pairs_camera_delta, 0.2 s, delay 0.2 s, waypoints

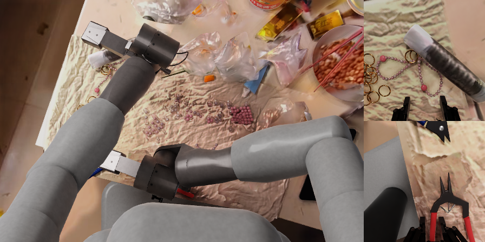R -41 152 1257, 1 18 98, 39 -91 16, 22. L -110 -117 1280, -21 8 97, 43 -89 16, 52. Camera 1277, 0 -18 -98

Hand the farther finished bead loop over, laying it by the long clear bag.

R: position x=+0 y=+0 z=+0 rotation rx=+0.1 ry=+0.0 rz=+0.2 grip=+1 | L: position x=-6 y=-12 z=+6 rotation rx=-0.8 ry=+1.3 rz=-0.9 grip=+5
